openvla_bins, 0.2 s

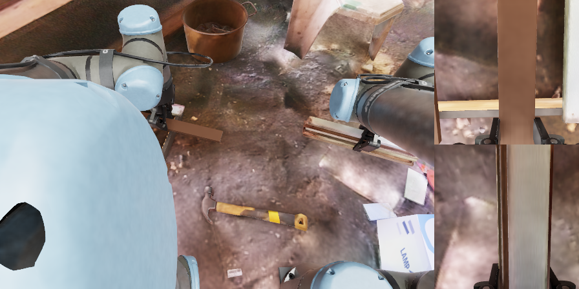R 403 -8 740, -2 50 86, 32 -81 48, 44. L -146 -65 739, -2 51 86, 27 -82 50, 36. Camera 701, 2 -51 -86

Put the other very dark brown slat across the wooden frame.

125 114 148 128 128 128 92 85 131 125 128 127 126 70
